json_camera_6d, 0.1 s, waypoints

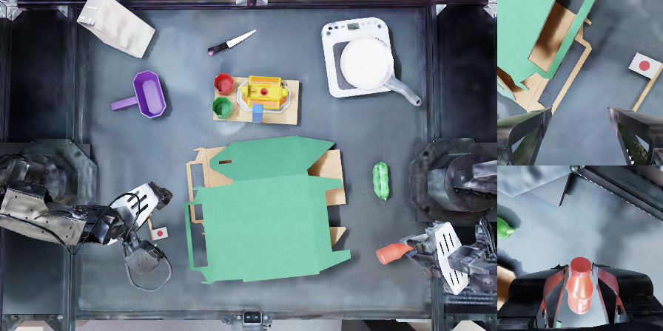R 354 179 793, -41 -6 91, 39 89 23, 23. L -190 82 754, 37 -3 93, -74 60 32, 56. Camera 852, -1 -4 -100
{"right": {"position": [0.354, 0.179, 0.793], "rotation": [0.828, -0.447, 0.339, 0.386, 0.892, 0.234], "gripper": 0.023}, "left": {"position": [-0.190, 0.082, 0.754], "rotation": [0.566, 0.800, -0.201, -0.735, 0.600, 0.316], "gripper": 0.056}}

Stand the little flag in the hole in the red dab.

{"right": {"position": [0.354, 0.184, 0.788], "rotation": [0.823, -0.443, 0.356, 0.389, 0.895, 0.217], "gripper": 0.007}, "left": {"position": [-0.196, 0.128, 0.759], "rotation": [0.431, 0.902, -0.019, -0.881, 0.425, 0.206], "gripper": 0.056}}
